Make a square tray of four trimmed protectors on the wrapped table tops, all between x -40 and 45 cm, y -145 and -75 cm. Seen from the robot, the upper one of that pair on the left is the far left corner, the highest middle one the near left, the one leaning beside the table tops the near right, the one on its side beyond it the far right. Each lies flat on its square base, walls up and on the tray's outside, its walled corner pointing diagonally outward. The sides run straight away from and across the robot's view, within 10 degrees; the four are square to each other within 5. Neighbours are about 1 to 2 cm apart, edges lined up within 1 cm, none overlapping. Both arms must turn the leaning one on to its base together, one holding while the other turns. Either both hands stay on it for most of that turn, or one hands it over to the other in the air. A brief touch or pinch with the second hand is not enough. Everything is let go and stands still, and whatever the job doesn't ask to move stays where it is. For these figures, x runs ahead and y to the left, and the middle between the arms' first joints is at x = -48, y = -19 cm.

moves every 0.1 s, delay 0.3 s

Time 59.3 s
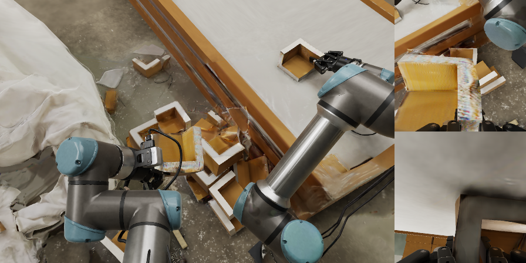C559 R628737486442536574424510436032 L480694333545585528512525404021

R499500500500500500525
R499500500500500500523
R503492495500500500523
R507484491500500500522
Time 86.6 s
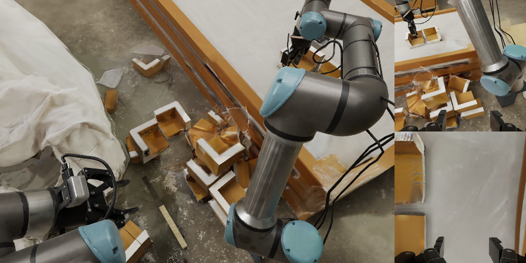C559 R589721453494600493421491439060 L466659301564568536538513408059

R408519442
R390526417497499500500
R418521434
R405527410497499500500
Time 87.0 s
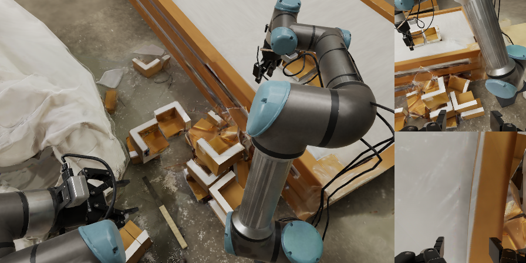C559 R559727438493599491422489439060 L466659301564568536538513408059

R430521429
R421526409497500499500
R422529396497500499500
R439524414
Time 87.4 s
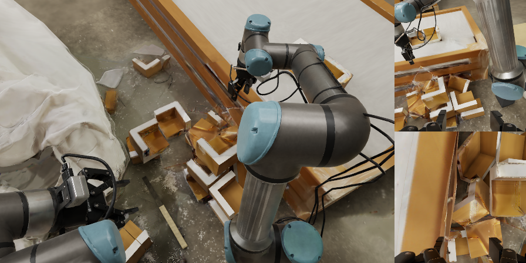C559 R540731423493599489422488438060 L466659301564568536538513408059

R444525410497499499500
R455523418
R465519432
R476514451
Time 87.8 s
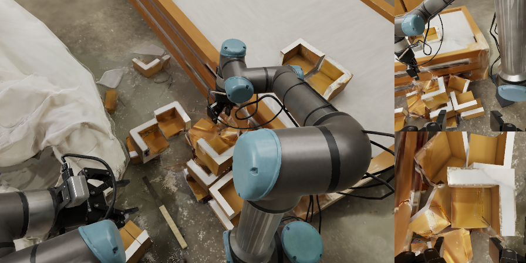C559 R522737401494599487422487439060 L466659301564568536538513408059

R486509470
R493505484
R497503492
R499502496
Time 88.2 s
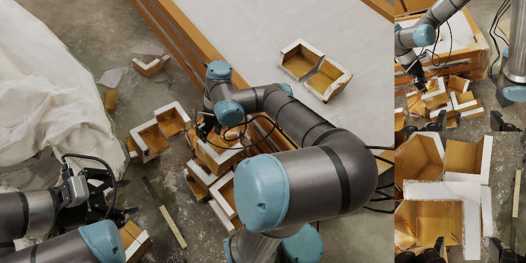C559 R513742384494599485423486438060 L466659301564568536538513408059

R499501498
hold
hold
hold
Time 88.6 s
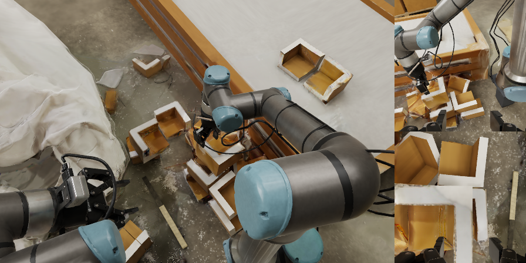C559 R512742381495599485423486438060 L466659301564568536538513408059

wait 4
R501506500
R501512499
R500518498
R500518497
R500519496499500500500
R500521495
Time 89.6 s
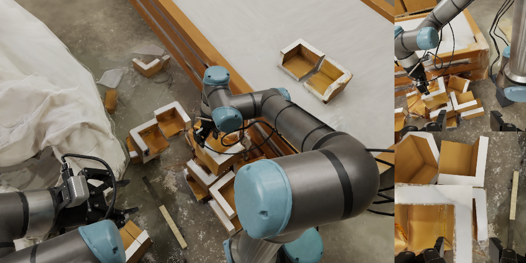C559 R512744381495599485423486438060 L466659301564568536538513408059

R500522495
R499524494
R499525494
R499525494
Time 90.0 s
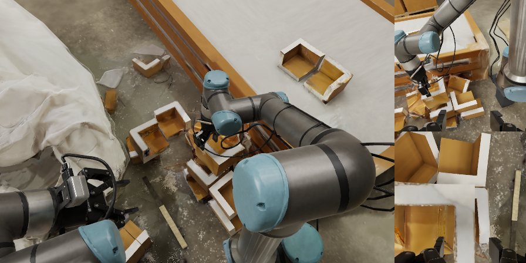C559 R512748381495599485423486438060 L466659301564568536538513408059

R499525494
R498525494
R498525494
R498524495
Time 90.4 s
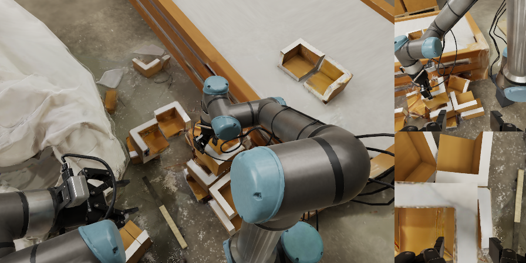C559 R511754380494599484423486438060 L466659301564568536538513408059

R499521495
R499519495
R499514496499500500460
R499509497499500500460
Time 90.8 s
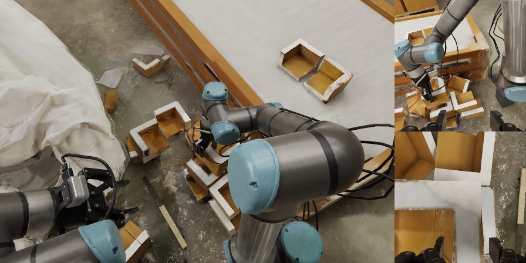C559 R511759379494599484423486438060 L466659301564568536538513408059

R499505497499500500460
R500503498
R500502498500500500460
R500501498500500500467
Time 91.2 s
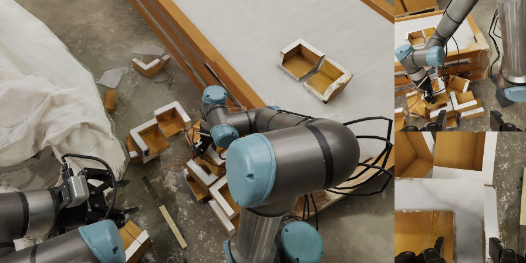C559 R511763379494599484423486438053 L466659301564568536538513408059

R500501498500500500475
R500501498500500500475
R500501499500500500475
hold
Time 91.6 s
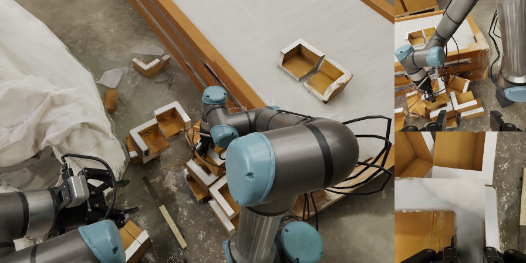C559 R511763378494599484423485438026 L466659301564568536538513408059

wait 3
R500492501
R501484502
R501467502
R500451504
R507435506
R514424508
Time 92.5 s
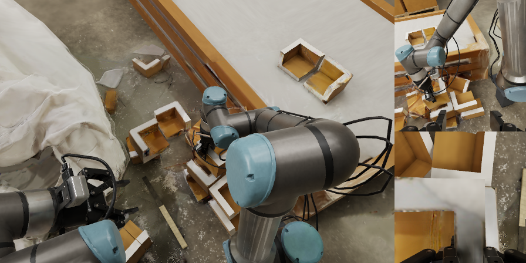C559 R511762378494598483423485438026 L466659301564568536538513408059

R527420514502500500490
R538420519
R533439517
R538441520
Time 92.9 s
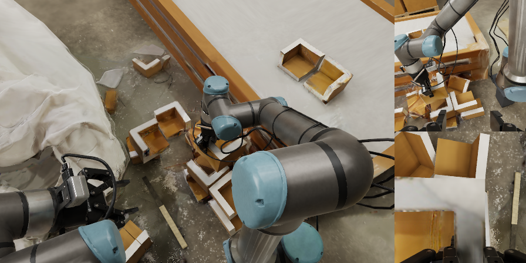C559 R513746379494598483423485438026 L466659301564568536538513408059

R542440522502500500490
R547435525
R552430527503500500490
R541445521
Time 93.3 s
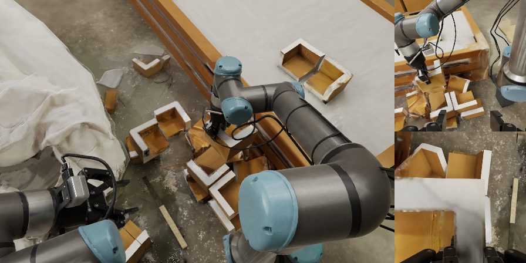C559 R521731383494599485423486438025 L466659301564568536538513408059

R529461515
R517477509
R509487505
R504494503
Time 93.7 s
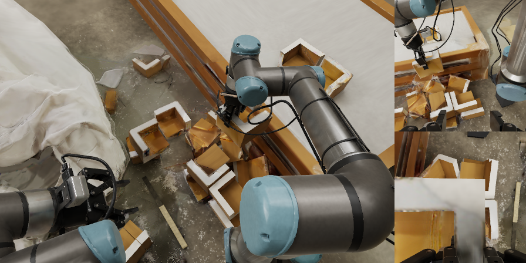C559 R531718388494599486423487438025 L466659301564568536538513408059

R501499501
R499502500
R497504499
R497504499
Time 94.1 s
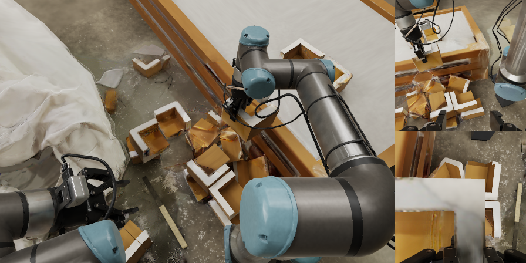C559 R535713390494599487423487438025 L466659301564568536538513408059

R497504499
R497504498
R498503498
R499502499
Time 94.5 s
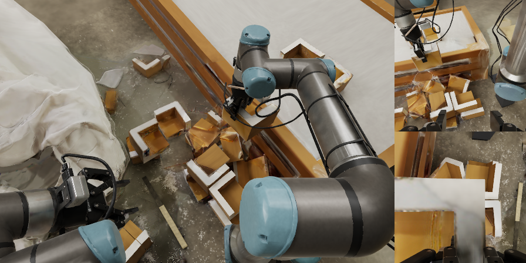C559 R535713390494599488423488438025 L466659301564568536538513408059

hold
hold
hold
hold
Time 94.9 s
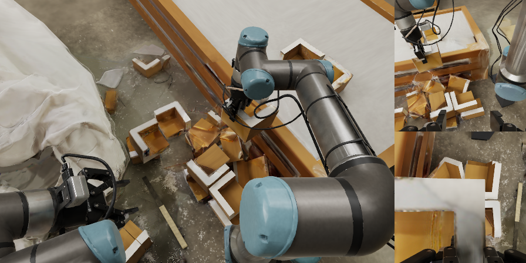C559 R534714390494599487423488438025 L466659301564568536538513408059

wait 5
R511501511
R541506536502500500490
R586515566504500500490
R581515561504500500490
R620523575504500499490
R595519556503500499490
